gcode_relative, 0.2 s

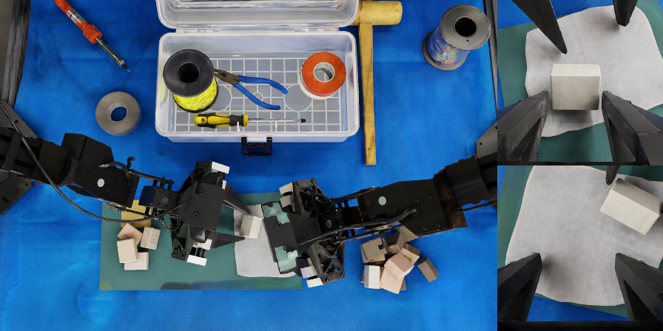R -125 -43 20, -16 52 -84, 96 28 -1, 52. L -98 22 28, -17 -78 -60, -98 21 0, 33. Camera -159 6 785, 20 1 -98, 1 -100 -1

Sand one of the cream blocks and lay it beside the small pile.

T1 G91 G1 X0.0 Y0.0 Z0.0 A0.0 B0.0 C0.0 S53.3
T2 G91 G1 X-22.8 Y-0.3 Z-0.3 A0.0 B0.0 C-2.8 S0.0
